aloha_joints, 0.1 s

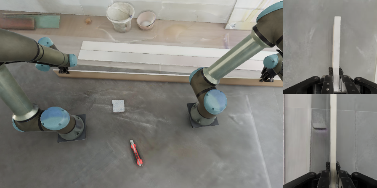R joints 9 -61 115 -144 -90 -160, 221 -917 86, 0 0 -100, -99 16 0, 11. L joints 84 -69 129 -151 -91 94, 455 496 84, 0 0 -100, 99 -16 0, 11. Camera -281 -13 1122, 42 -3 -91, -10 -99 -2
[1.467, -1.198, 2.254, -2.630, -1.581, 1.645, 0.13, 0.164, -1.068, 1.999, -2.510, -1.567, -2.801, 0.13]

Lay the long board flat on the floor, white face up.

[1.466, -1.211, 2.252, -2.615, -1.580, 1.645, 0.00, 0.164, -1.075, 1.995, -2.498, -1.567, -2.801, 0.00]
